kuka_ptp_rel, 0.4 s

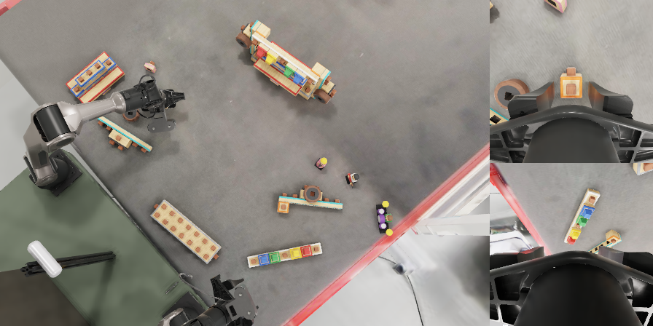R joints -11 45 -43 -2 57 3, 197 -348 213, 55 -12 -83, 23 97 1, 71. L joints -14 116 -76 11 55 104, 381 242 38, 9 15 -98, 82 -57 -1, 50. Camera 304 -226 1498, 10 10 -99, 74 -68 0

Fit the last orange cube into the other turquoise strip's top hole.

R: GRIP(71.9)
L: PTP_REL {A1 0.00, A2 1.00, A3 0.97, A4 0.28, A5 -1.96, A6 -0.47}
L: GRIP(49.7)
